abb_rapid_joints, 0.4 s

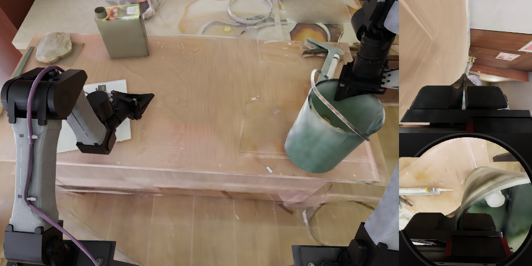R joints -6 126 108 -79 13 111, 405 -359 206, -15 -20 -97, -89 45 4, 7. L joints -3 147 53 80 21 -86, 489 188 92, 88 -40 -24, 22 -8 97, 0. Camera -28 3 759, 49 2 -87, 2 -100 -1
T_ROB_R: MoveAbsJ [-6.1,125.8,107.9,-79.2,12.6,111.1], vmax, fine, tool0;
T_ROB_R: g_MoveTo 7.0;
T_ROB_L: MoveAbsJ [-3.3,147.4,52.8,80.0,20.6,-85.8], vmax, fine, tool0;
T_ROB_L: g_MoveTo 0.0;

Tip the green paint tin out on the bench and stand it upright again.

T_ROB_R: MoveAbsJ [-5.6,124.6,108.1,-78.8,12.7,111.6], vmax, fine, tool0;
T_ROB_R: g_MoveTo 0.0;
